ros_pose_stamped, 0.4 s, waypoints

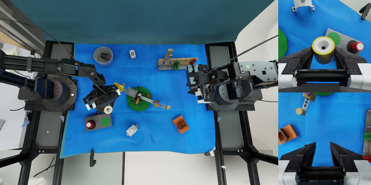R -13 -211 202, -1 34 -94, 100 5 0, 28. L -98 160 145, -61 -16 -77, -50 84 22, 38. Camera -167 21 772, 23 -2 -97, 0 -100 2
right_pose: {position: {x: -0.0131, y: -0.2113, z: 0.2025}, orientation: {x: -0.680, y: -0.712, z: -0.121, w: 0.126}}
right_gripper: {position: 0.0277}
left_pose: {position: {x: -0.0985, y: 0.1598, z: 0.1455}, orientation: {x: 0.286, y: -0.897, z: -0.016, w: 0.337}}
left_gripper: {position: 0.0376}

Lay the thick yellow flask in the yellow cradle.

right_pose: {position: {x: -0.0132, y: -0.2114, z: 0.2025}, orientation: {x: -0.679, y: -0.713, z: -0.121, w: 0.125}}
right_gripper: {position: 0.0279}
left_pose: {position: {x: -0.0669, y: 0.1335, z: 0.1825}, orientation: {x: 0.367, y: -0.908, z: -0.027, w: 0.203}}
left_gripper: {position: 0.0274}
